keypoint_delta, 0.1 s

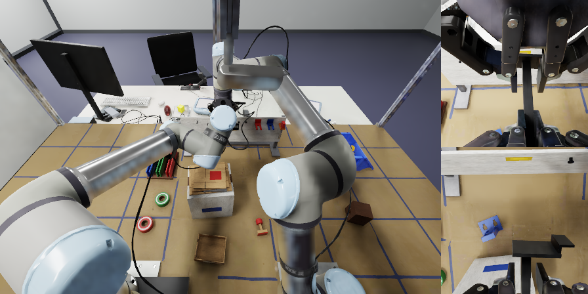R 9 557 688, 0 100 0, 100 0 -1, 26. L 9 568 643, 0 72 69, 100 0 0, 10. Camera 926, 0 73 68, 100 0 0

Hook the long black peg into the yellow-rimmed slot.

R500490500495500500504500500 L499501500491499500511499500
